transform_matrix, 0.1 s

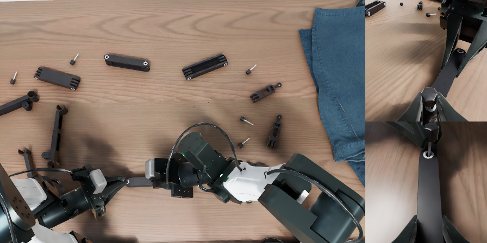R 189 100 29, -2 81 -59, 100 2 0, 19. L 185 186 52, 46 -84 -28, -85 -51 13, 13. Camera 30 19 907, 34 1 -94, -2 -100 -2
right matrix: -0.015 1.000 -0.018 0.189 0.589 0.023 0.808 0.100 0.808 0.001 -0.589 0.029; gripper: 0.019
left matrix: 0.250 -0.853 0.459 0.185 -0.178 -0.507 -0.844 0.186 0.952 0.129 -0.279 0.052; gripper: 0.013

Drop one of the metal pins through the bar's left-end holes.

right matrix: -0.017 1.000 -0.018 0.189 0.589 0.025 0.808 0.100 0.808 0.003 -0.589 0.029; gripper: 0.006
left matrix: 0.252 -0.860 0.443 0.186 -0.178 -0.491 -0.853 0.185 0.951 0.137 -0.277 0.049; gripper: 0.009
